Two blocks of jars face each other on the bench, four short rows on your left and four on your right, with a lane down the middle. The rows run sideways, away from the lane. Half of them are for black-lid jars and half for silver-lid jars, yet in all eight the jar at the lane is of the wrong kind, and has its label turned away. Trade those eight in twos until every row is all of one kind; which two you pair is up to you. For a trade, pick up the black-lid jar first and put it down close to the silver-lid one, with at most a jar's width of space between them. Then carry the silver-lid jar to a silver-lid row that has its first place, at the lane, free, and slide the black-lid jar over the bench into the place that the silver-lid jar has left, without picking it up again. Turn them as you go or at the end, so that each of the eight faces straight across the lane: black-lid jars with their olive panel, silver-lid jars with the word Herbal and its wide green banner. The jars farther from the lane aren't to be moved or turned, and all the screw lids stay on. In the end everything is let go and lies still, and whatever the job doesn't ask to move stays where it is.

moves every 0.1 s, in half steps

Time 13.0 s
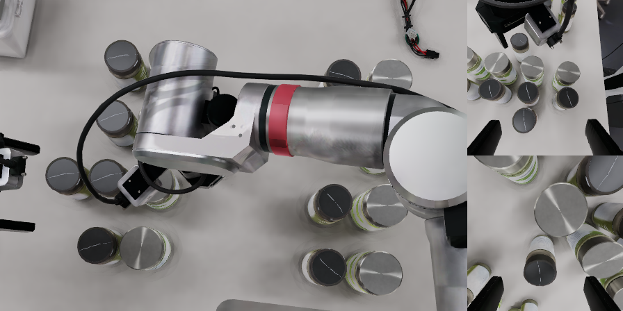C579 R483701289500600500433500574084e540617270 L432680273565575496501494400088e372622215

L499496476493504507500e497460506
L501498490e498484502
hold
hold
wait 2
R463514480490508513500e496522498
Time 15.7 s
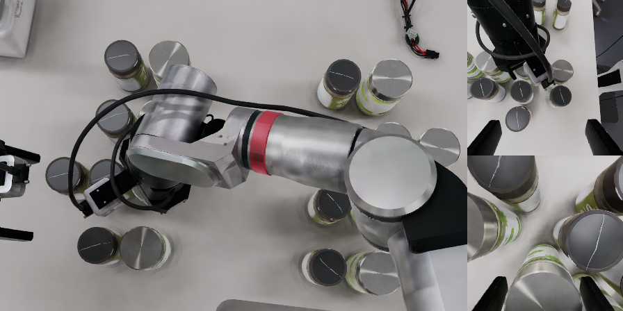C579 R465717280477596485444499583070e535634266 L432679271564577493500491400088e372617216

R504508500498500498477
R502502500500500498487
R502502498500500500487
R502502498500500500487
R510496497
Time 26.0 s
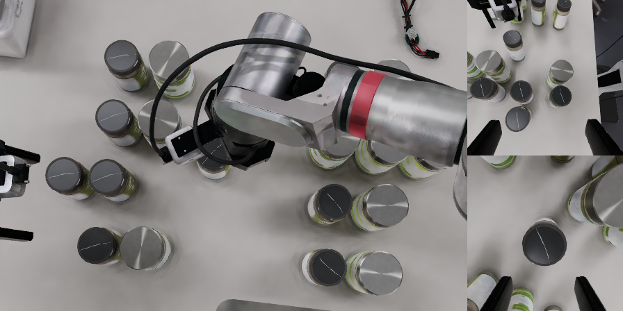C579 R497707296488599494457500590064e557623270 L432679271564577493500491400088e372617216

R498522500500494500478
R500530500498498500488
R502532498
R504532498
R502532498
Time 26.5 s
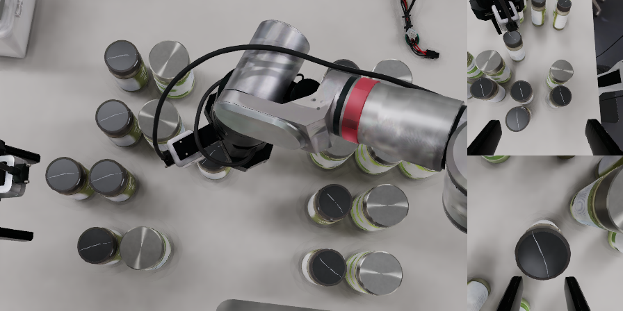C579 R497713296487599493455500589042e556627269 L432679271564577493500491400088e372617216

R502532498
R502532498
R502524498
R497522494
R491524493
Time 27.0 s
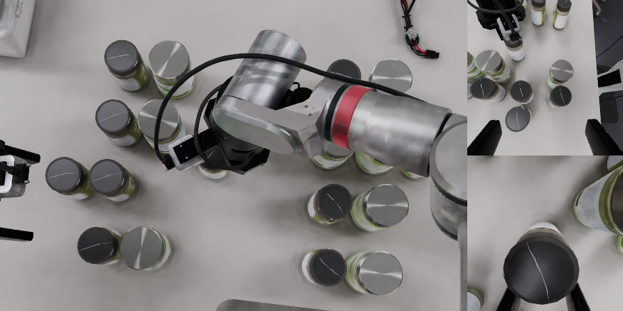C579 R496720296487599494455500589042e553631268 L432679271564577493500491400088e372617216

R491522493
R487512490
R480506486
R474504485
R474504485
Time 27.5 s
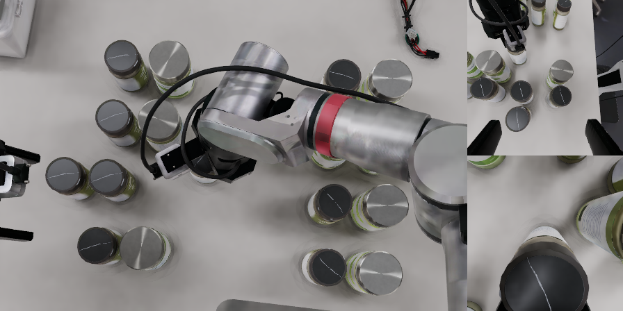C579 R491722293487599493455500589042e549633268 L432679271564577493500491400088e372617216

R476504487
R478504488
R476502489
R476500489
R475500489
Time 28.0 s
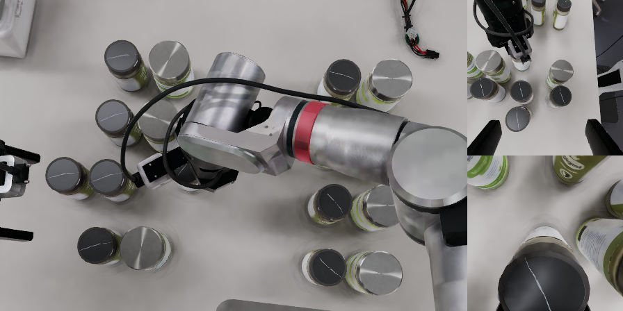C579 R485723290487599493455500589042e545634267 L432679271564577493500491400088e372617216

R476502489
R476502487
R478500488
R478500488
R478500488
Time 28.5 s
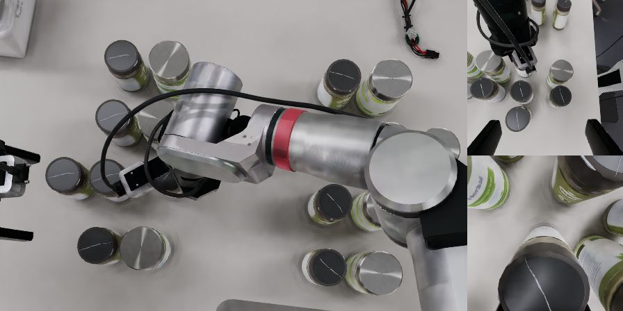C579 R478723287487599493455500589042e540634267 L432679271564577493500491400088e372617216

R476500487
R476502487
R476502487
R478500488
R487500493
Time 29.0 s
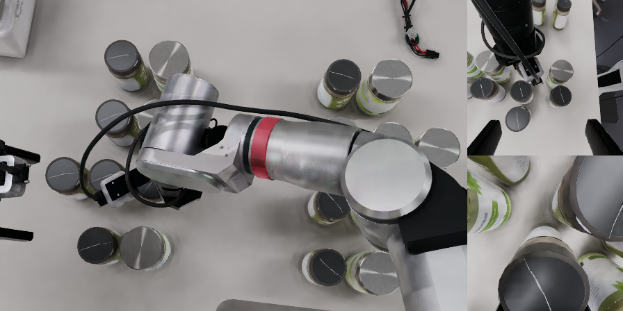C579 R472723284487599493455500589042e535635266 L432679271564577493500491400088e372617216

R496500498
R504484503
R511466505
R513450507
R511442507
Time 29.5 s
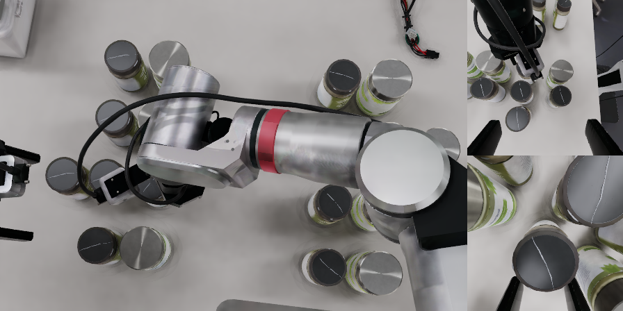C579 R474715284487599493455500589042e538630267 L432679271564577493500491400088e372617216

R509438507
R509438505
R537438522502500500534
R567438540502500500534
R548464531500500498520
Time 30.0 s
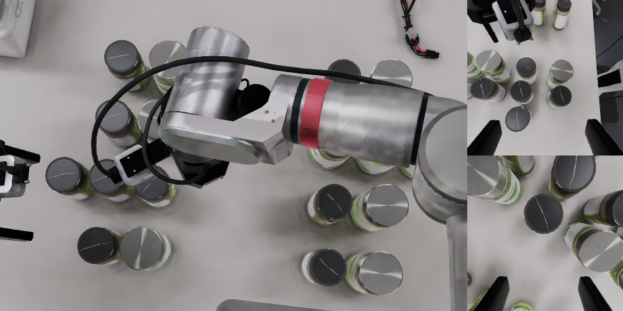C579 R483700290488599494454500589073e547621270 L432679271564577493500491400088e372617216

R513488509
hold
hold
hold
R520504520500516498500e510500501
R575518568497554492500e528502501
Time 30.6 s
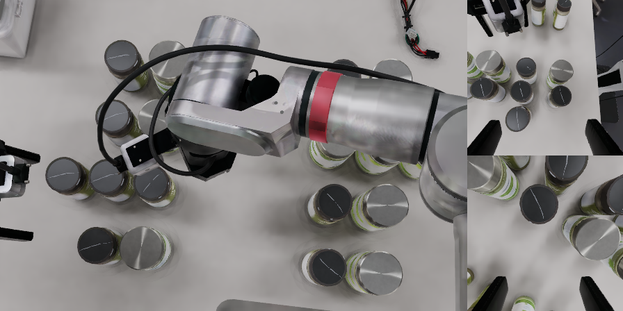C579 R484699291488599494458501591075e549620270 L432679271564577493500491400088e372617216

R649534617494598487500e550506498
R708540636496624482500e564508494
R734532621500628482500e566508492
R716520587502608484500e555506491
R645510549501568490500e534504494
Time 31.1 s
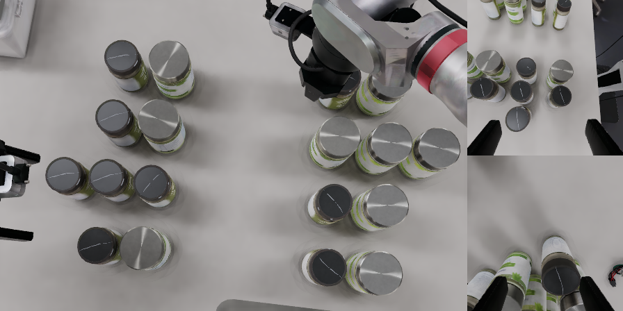C579 R533706321498600500556501583075e563621269 L432679271564577493500491400088e372617216

R558506515500528496500e512504497
R512504499500506500500
R504504498
R502504500
hold
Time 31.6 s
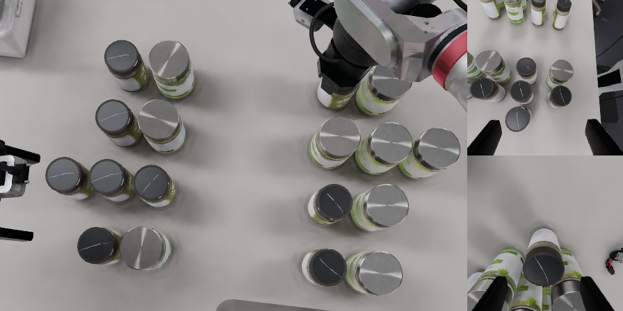C579 R541707323500600500565500576075e565622268 L432679271564577493500491400088e372617216

hold
hold
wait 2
R500512498
R500522498
R500528498
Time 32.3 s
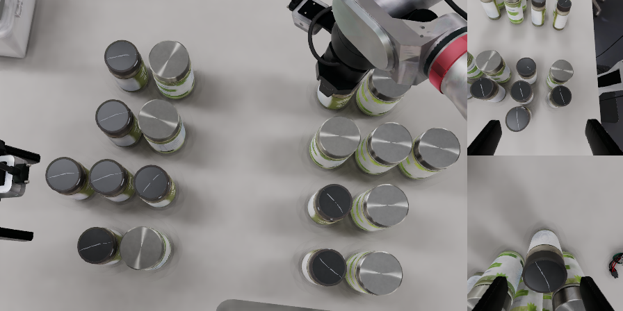C579 R540709323499600500565500576075e565623268 L432679271564577493500491400088e372617216

R502530500
R502530498
R504530498
R502526498
R502526498500500498489
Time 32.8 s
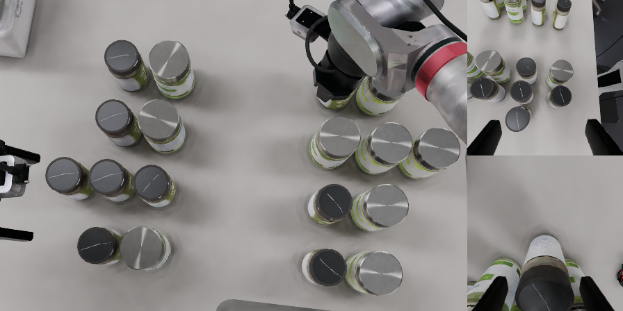C579 R540717323499600500565500576072e561628268 L432679271564577493500491400088e372617216

R502528500500500498489
R502518500500500500472
R502506498500500500477
R502500500500500500486
R502500500498500500486
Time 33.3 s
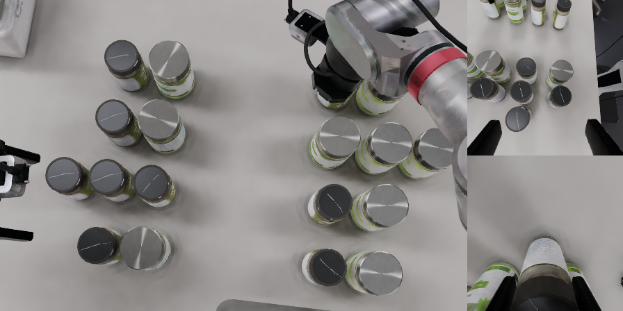C579 R541720323500600500565500576057e560631268 L432679271564577493500491400088e372617216

R502500500498500500486
R491492495
R485486492
R476476489
R472470487
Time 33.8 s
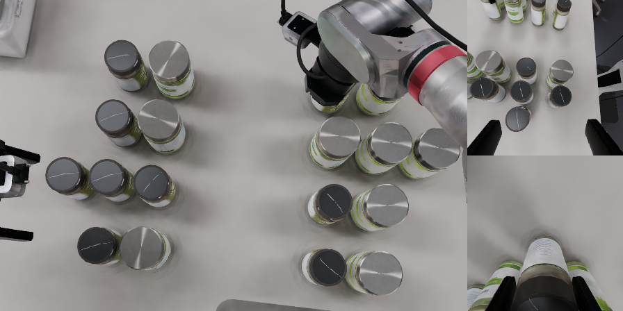C579 R537718321499600499566501575057e561628268 L432679271564577493500491400088e372617216

R464466484
R462466482
R479480492
R496492502
R504498503
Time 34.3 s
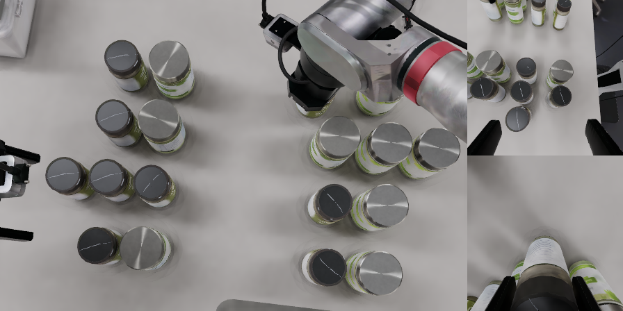C579 R530712318499600499565501576057e562623269 L432679271564577493500491400088e372617216

R502498502
R502498502
R502498504
R502498504
hold
R489498493500492500490
R478500488500486500490
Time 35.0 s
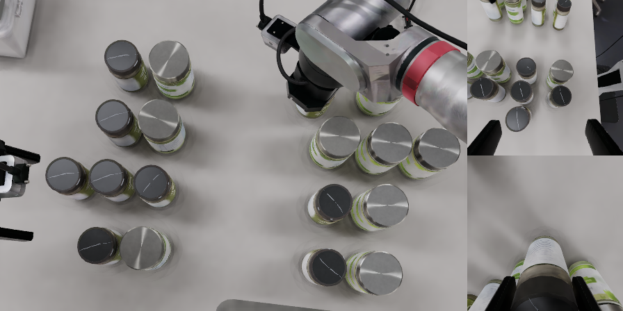C579 R530712318500600499564501577057e562623269 L432679271564577493500491400088e372617216

R475500489500484500490
R475500489502482500490
R474500487502482500490
R476500487500484500490
R476500487500484500490
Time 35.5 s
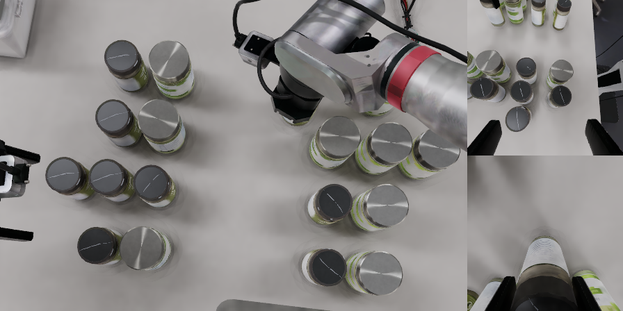C579 R523712314500600500550500586057e560622269 L432679271564577493500491400088e372617216

R476500485500482500490
R478500484500482500490
R478500484500484500490
R476500483500482500490
R476500485500482500490
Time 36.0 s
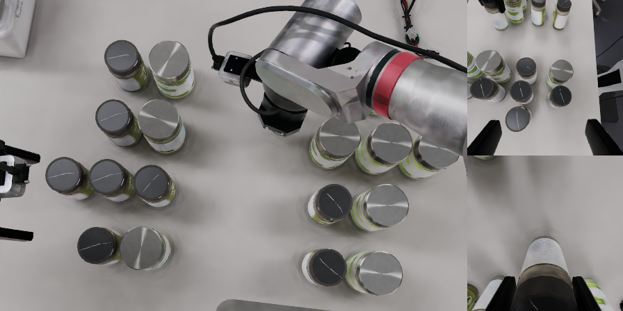C579 R517712309500600499536501593057e559622270 L432679271564577493500491400088e372617216

R476500485500484500490
R476500485502482500490
R478500484502482502490
R478500484500484502490
R478500484500484500490
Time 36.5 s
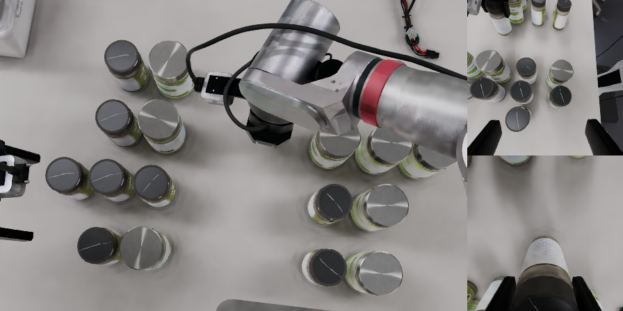C579 R512712305500600500522500598057e557621270 L432679271564577493500491400088e372617216

R476500485500482500490
R478500483500482500490
R478500483500482500490
R478500484500484500490
R478502484500484500490
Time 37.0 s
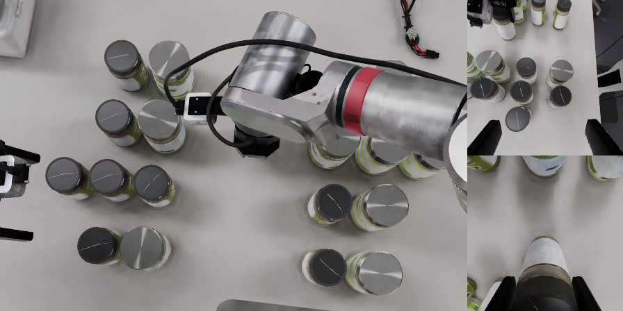C579 R506712301500600500507500600057e555621270 L432679271564577493500491400088e372617216

R476504485500482500490
R476504485500482500490
R478506484500484500490
R478508483500484500490
R478510483500482500490
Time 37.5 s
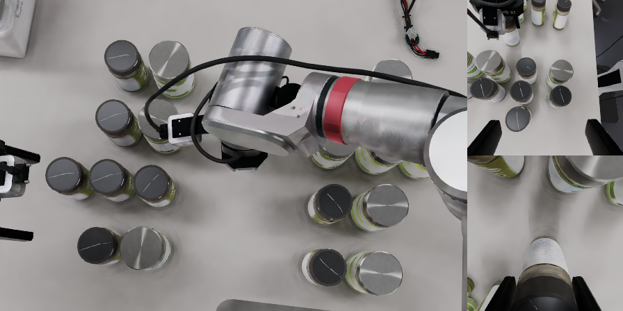C579 R500713297500600500491500600057e551622270 L432679271564577493500491400088e372617216

R476510483500482500490
R476510485500484500490
R476510485500484500490
R478510484500484500490
R478510484500484500490
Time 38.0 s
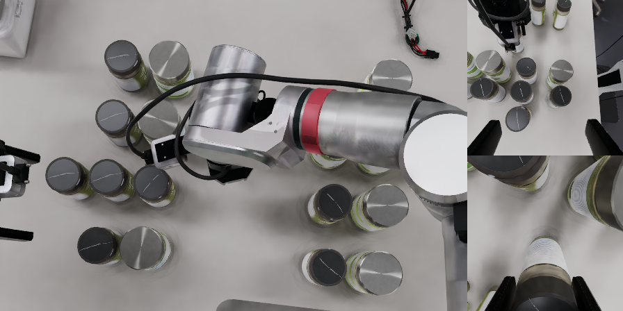C579 R494716293501600500476501597057e546623270 L432679271564577493500491400088e372617216

R478510484500484500490
R478510484500484502490
R478510484500482502490
R480512482500482500490
R486514488500490500505
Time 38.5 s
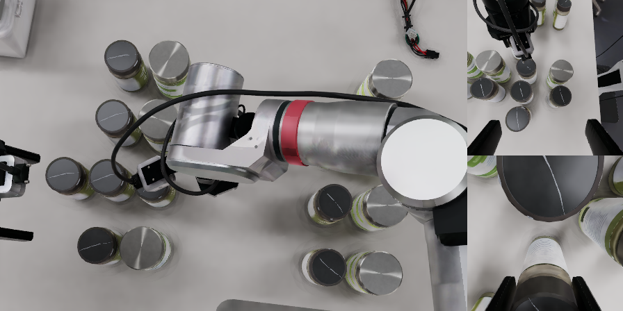C579 R489718289500600500461500592057e542625269 L432679271564577493500491400088e372617216

R496516497e500522496
R500512500e503520496
R498506496
R498502498500502500516
R500502500500502500516
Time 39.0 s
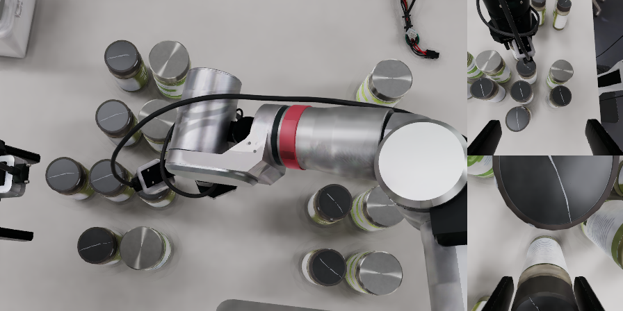C579 R489720289500600500461500592066e543627269 L432679271564577493500491400088e372617216

R500484500498500500510
R500468500
R498438502
R500418500
R473424523502500502513
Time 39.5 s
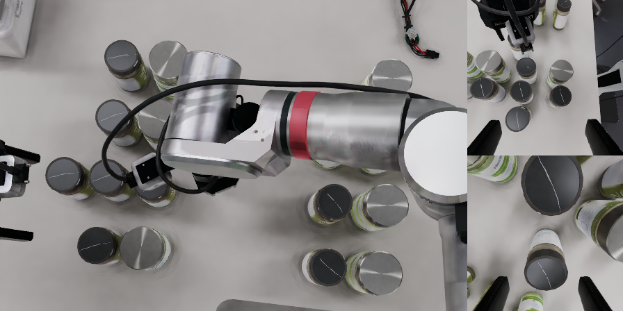C579 R489708288500600499461501592072e545621270 L432679271564577493500491400088e372617216

R449442542502500502513
R463468527502548500507
R489490505500596500500
R500500500500558500500
R502502502500512500500
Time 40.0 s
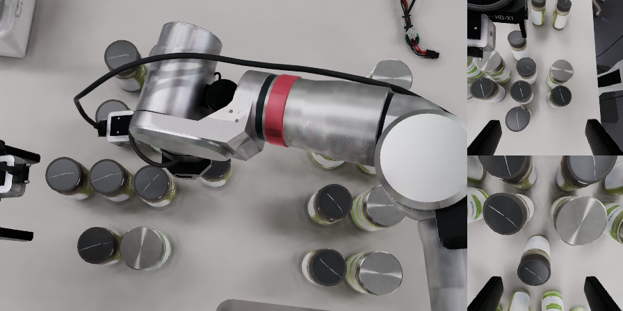C579 R482701293500600500501500600084e539618270 L432679271564577493500491400088e372617216

hold
hold
R489506507501506506500e502506500
R462518523505516526500e512524501
R436526536507526543500e526544499
R433524546506532552500e532556496
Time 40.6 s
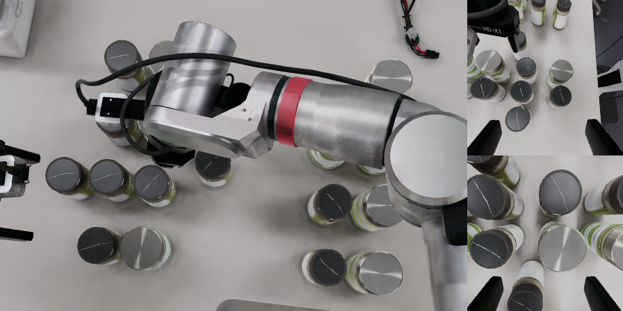C579 R472704300477597506515498599084e541623269 L432679271564577493500491400088e372617216

R445518549506530548500e529552492
R470510536504520530500e519534494
R490504513499510512500e508514497
hold
hold
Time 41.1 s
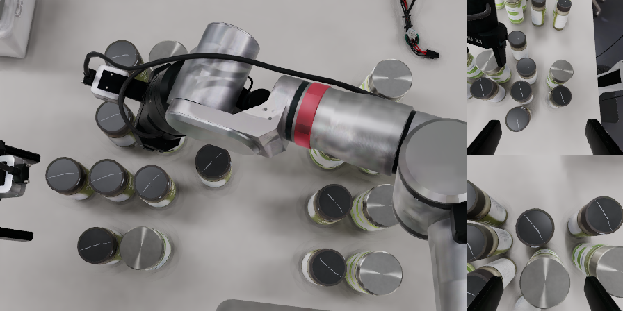C579 R467706305461591511527500596084e545630268 L432679271564577493500491400088e372617216

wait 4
R502512500
R502524500
R502530498
R500530498
R500532498
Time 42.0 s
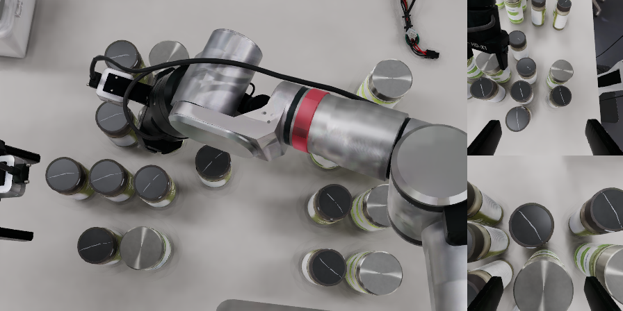C579 R467711306460591511528500596084e544633268 L432679271564577493500491400088e372617216

R500532498
R500532498500498498489
R500530498500498498489
R500518496500498500472
R500508498500500500477
